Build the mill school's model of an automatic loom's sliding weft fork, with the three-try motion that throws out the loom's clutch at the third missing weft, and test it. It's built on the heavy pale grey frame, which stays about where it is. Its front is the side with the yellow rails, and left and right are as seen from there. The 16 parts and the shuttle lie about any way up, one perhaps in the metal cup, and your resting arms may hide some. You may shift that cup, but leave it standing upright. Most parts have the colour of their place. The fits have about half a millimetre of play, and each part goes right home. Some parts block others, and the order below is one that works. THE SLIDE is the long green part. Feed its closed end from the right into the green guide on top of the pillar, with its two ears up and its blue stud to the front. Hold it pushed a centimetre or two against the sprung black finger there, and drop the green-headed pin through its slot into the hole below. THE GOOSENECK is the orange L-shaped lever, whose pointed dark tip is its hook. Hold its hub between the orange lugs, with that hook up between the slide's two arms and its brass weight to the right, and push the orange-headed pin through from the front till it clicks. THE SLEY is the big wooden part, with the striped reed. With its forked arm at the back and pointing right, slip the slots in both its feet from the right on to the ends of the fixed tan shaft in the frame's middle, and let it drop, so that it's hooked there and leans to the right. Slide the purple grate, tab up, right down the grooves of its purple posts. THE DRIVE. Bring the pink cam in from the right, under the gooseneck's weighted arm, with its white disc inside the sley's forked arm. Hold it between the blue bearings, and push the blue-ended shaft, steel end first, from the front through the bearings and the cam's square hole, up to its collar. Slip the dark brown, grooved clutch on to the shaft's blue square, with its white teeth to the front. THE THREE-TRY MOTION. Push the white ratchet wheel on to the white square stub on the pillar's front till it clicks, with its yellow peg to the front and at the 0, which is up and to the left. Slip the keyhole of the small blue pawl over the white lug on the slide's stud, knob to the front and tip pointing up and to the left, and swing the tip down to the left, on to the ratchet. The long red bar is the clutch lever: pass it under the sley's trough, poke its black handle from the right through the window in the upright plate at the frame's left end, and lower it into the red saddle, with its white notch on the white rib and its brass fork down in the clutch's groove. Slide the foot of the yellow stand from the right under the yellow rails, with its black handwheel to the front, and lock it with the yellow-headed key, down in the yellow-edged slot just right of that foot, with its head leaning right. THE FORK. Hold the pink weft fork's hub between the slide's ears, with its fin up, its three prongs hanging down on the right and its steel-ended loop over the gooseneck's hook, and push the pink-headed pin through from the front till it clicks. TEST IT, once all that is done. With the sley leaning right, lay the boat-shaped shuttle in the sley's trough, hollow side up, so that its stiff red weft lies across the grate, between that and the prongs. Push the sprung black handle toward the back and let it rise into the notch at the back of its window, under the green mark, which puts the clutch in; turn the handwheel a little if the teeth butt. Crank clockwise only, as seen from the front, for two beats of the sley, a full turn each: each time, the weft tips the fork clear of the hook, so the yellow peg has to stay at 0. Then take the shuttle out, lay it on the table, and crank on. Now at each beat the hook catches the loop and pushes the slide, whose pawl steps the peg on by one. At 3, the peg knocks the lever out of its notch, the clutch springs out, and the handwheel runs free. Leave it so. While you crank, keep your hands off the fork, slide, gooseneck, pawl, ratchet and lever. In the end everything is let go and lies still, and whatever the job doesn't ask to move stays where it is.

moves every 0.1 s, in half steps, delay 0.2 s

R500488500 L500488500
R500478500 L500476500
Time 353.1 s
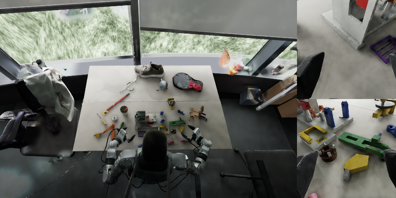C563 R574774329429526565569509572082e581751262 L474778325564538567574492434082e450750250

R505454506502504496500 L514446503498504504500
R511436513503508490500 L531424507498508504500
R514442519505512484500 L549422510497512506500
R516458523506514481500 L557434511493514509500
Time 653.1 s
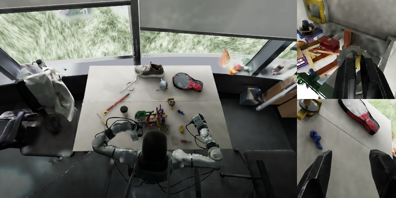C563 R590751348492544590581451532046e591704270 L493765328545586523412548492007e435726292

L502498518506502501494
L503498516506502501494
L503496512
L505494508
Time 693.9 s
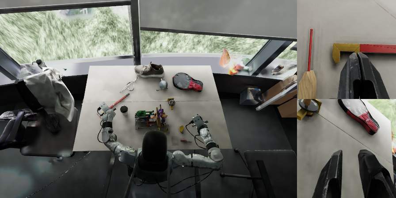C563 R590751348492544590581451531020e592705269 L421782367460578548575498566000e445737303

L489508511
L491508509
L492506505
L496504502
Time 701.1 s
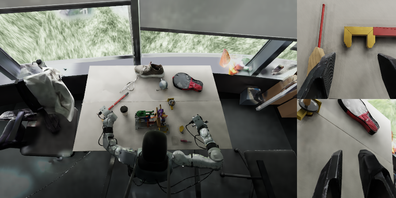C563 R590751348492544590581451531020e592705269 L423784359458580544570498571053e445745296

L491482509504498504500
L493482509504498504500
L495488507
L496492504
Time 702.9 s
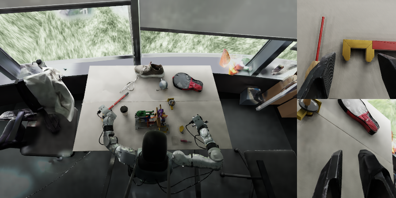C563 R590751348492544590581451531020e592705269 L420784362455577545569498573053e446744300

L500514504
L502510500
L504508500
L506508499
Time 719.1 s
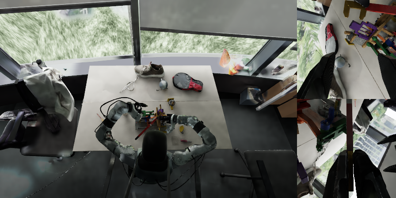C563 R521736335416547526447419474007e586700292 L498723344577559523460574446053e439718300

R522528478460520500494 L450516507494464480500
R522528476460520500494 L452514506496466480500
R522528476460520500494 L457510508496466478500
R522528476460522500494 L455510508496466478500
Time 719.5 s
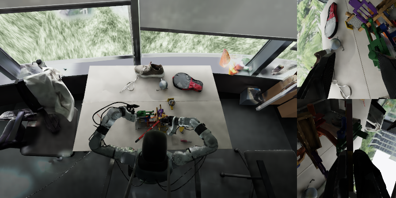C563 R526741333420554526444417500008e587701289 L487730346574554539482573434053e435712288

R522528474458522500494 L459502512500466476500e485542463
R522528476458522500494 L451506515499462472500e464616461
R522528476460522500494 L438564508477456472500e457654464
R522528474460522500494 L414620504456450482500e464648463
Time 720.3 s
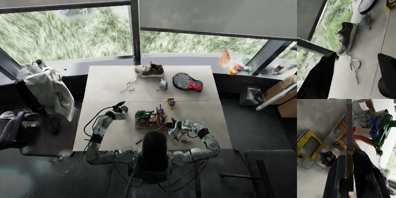C563 R534750327429567521450431552008e589702284 L467727352558530575535574443053e433712273

R522530476460524500494e507514489 L438556506482460484500e484570483
R518522480462522501494 L439536510488460481500e485578485
R517516484466520501494 L439534510488460481500e487586485
R520526480462522501494 L437536510488460481500e487594485
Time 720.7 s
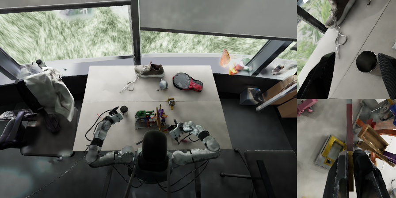C563 R539756323432572514459446574008e590704283 L457742352544540580554560441053e434717271

R522530482460524500494 L436538508488458481500e489600485
R522530482460524500494 L434542506486458481500e489604485
R521528488460524500494 L458530502491472489500e489602485
R521528490458524500494 L480518500493488495500e489602485
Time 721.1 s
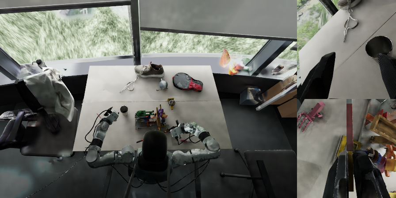C563 R542760321434575507470464588008e590704283 L446747354528540587573550454053e434717271

R520526502458524500494 L498508498e489602485
R519526512460524500494 L502508498e488602483
R512518523472518499494 L502508496e488602483
R508510525482510500494 L502508496e488604483
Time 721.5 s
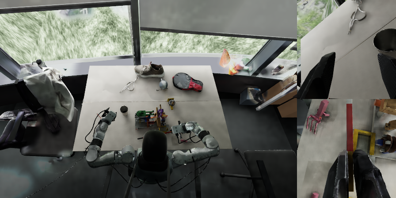C563 R546764322435576498483487598008e589705287 L443749355523540588577548458053e433716271

R504504524490506501494 L502504498e490606481
R504502520494504501494 L502504498e488604483
R502498518 Le488606481
R499500516496502500494 Le488606481
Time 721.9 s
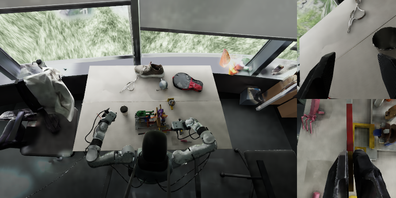C563 R547766326435576496488495599008e588706292 L443749354524541588577548457053e433716271

R499500516 Le488606481
R499500516496502500494 Le488606481
R501500510 Le488606481
R500500504 Le488606481
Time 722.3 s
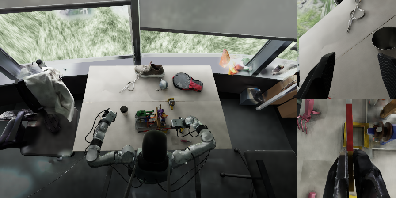C563 R547766329435576495489498599008e587707294 L443750354524542588577547457053e433716271

Le488606483
Le488606481
Le488606483
R499498506
R497498512
R495498516
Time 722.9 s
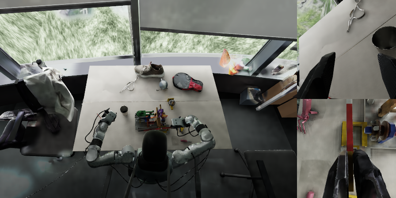C563 R547766330435576495490498599008e586707295 L443750354524542588577547457053e433716271

R497496516
R497496516
R499498516500500502494
R498498518
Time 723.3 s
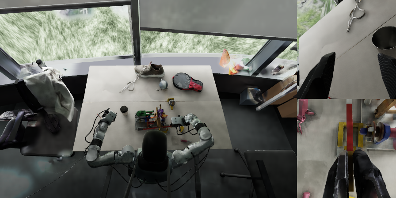C563 R546766332435576494490499599008e585708297 L443750354524542588577547457053e433716271

R498496518
R498494518
R500496518
R500496518
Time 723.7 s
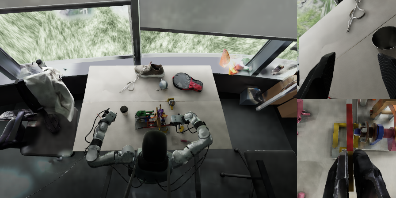C563 R546766335435576494489499599008e584709300 L443750354524542588577547457053e433716271

R500496520
R498496520502498502494
R498496520
R500494520
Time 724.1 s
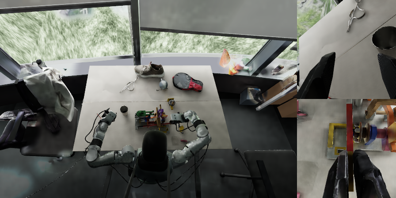C563 R545766338435576493489499599008e582710302 L443750354524542588577547457053e433716271

R500494518
R501496516
R499498516
R499496516
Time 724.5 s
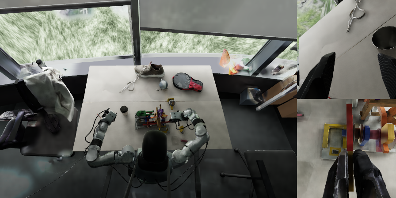C563 R545766341434575493488499599008e581711304 L443750354524542588577547457053e433716271

R499496516
R501496516
R503494512502502496494
R505492510503502490494
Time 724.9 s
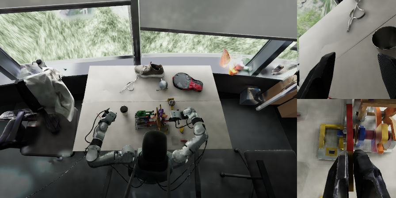C563 R545766343434575493488499599008e579712305 L443750354524542588577547457053e433716271

R502490504505502486494
R504492502503500484494
R504494498503500486494
R504494500503500486494
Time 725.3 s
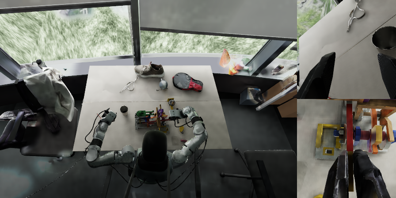C563 R544764344438579494488498599008e579710305 L443750354524542588577547457053e433716271

R502494500501500490494
R504498502501502494494
R506500501
R504498502
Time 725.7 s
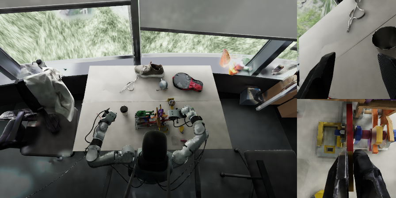C563 R544764344443582495489499599008e579708305 L443750354524542588577547457053e433716271

R506496501
R506496501
R504498502
hold
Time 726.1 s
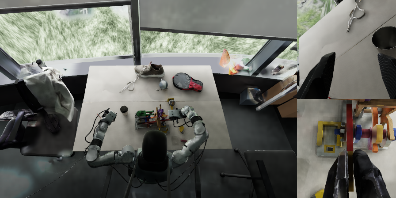C563 R544764344443582495489498599008e579707305 L443750354524542588577547457053e433716271

hold
hold
R498498500
R498498500498498500494
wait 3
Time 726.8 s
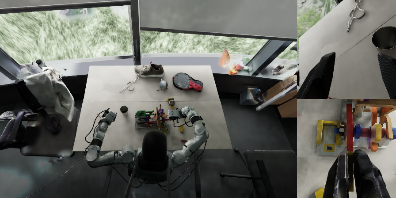C563 R545763344444583495489498599008e579707305 L443750354524542588577547457053e433716271

R496500500
hold
hold
hold
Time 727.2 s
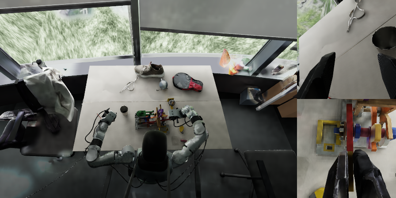C563 R545763344444582495488498599008e578707305 L443750354524542588577547457053e433716271

hold
R500502500500500504494
R502504500499500506494
R502506500499500508494
R504506502501500506494
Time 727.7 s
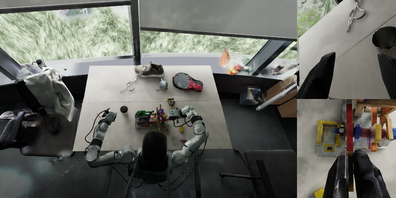C563 R545764344442581494488499599008e578708305 L443750354524542588577547457053e433716271

hold
hold
hold
hold
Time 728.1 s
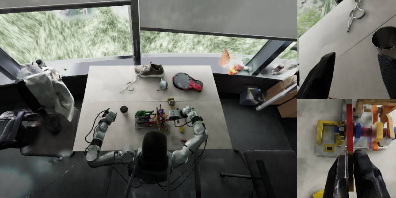C563 R545764344440580494488498599008e579710305 L443750354524542588577547457053e433716271

hold
R500498500500500498494
R500496500501502494494
R498492500501502492494
R498492498501500492494
R502498498501500494494
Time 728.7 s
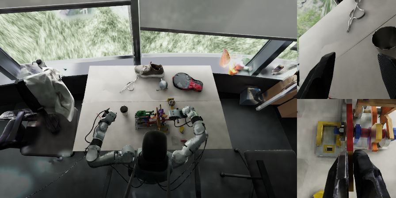C563 R544763344441581495488498599008e579709305 L443750354524542588577547457053e433716271

R504500500
R506500499
R506498501
R504498502
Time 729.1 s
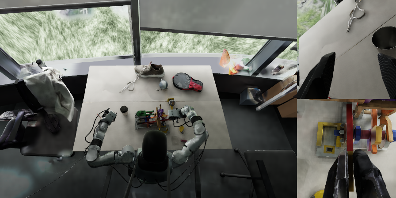C563 R544763344442582495488498599008e578708305 L443750354524542588577547457053e433716271

R504498502
hold
hold
hold
hold
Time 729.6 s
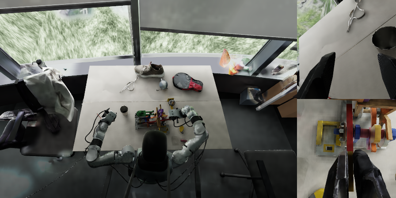C563 R544763344443582495488498599008e579707305 L443750354524542588577547457053e433716271

hold
R498502500
R494502499
R490502499
R486502497
R486502499
R486502497
R486502497
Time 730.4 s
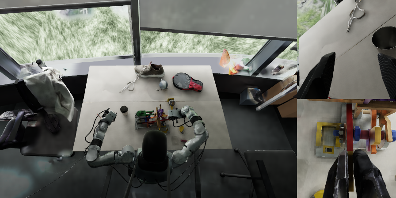C563 R543763344443582496489497599008e578707305 L443750354524542588577547457053e433716271

R486502497
R484502497
R480504498
R482502498
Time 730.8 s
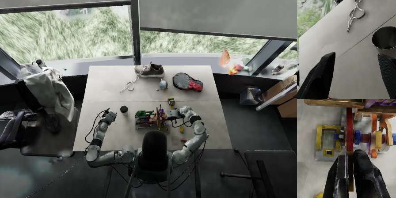C563 R541764344443582496489497599008e578707305 L443750354524542588577547457053e433716271

R482502498
R482502498
R482502498
R482502498
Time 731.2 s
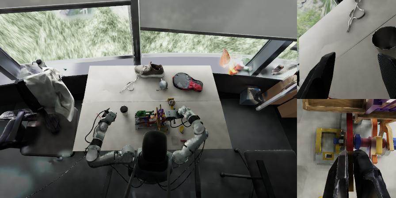C563 R539764343444583496489497599008e577706306 L443750354524542588577547457053e433716271

R480502498
R482502498
R480500498
R480500498
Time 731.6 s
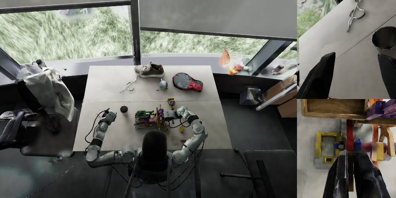C563 R537765343444583496489497599008e577706306 L443750354524542588577547457053e433716271

R480500498
R480500498
R478500498
R480500498
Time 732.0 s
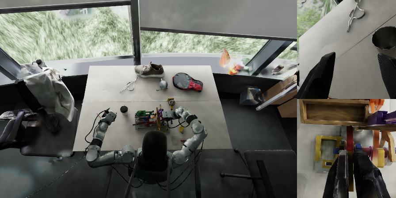C563 R534765343444583496489497599008e576706307 L443750354524542588577547457053e433716271

R480500498
R478498498498500504494
R478498498
R478498498
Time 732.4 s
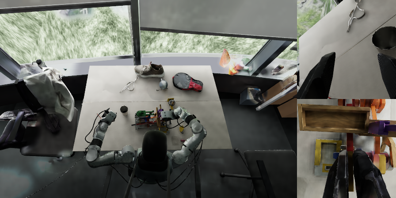C563 R532766342444583496489498599008e575706308 L443750354524542588577547457053e433716271

R476500498
R478498498
R484496499
R490496499
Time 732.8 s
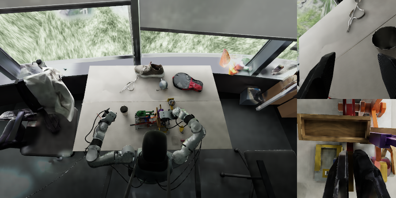C563 R529766342444582495489498599008e574706308 L443750354524542588577547457053e433716271

R490496499
R490496499
R492496501
R494498501
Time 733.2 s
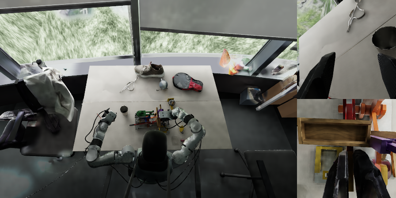C563 R529766342443582495489498599008e574706309 L443750354524542588577547457053e433716271

R496498500
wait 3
R498502500
R498504500500500504494
R500506500
R502508500500498504494
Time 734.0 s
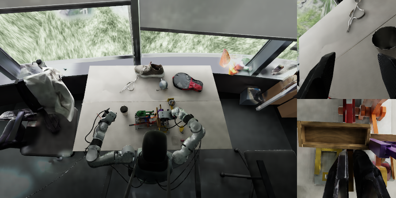C563 R528766342443582495489498599008e574706309 L443750354524542588577547457053e433716271

R502508500
R504508500500498504494
R504508500
R504510500498498504494
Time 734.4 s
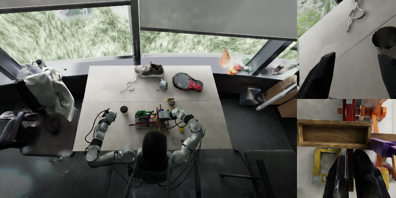C563 R528767342441581495489498599008e574708309 L443750354524542588577547457053e433716271

R504510500
R504510500500498504494
R504510498500500504494
R502510498500500504494
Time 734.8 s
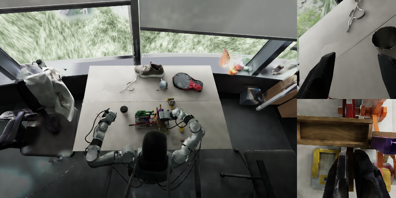C563 R528768342439579494488498599008e574709309 L443750354524542588577547457053e433716271

R502510500498498504494
R504510500498498504494
R504510500499500506494
R504512500
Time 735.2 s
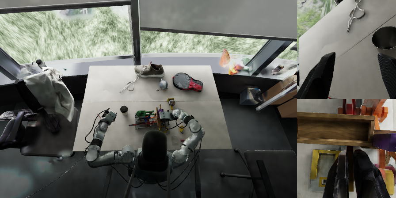C563 R528770342436577494488498599008e574711309 L443750354524542588577547457053e433716271

R502510500499500506494
R502510500
R502508498
R502508498
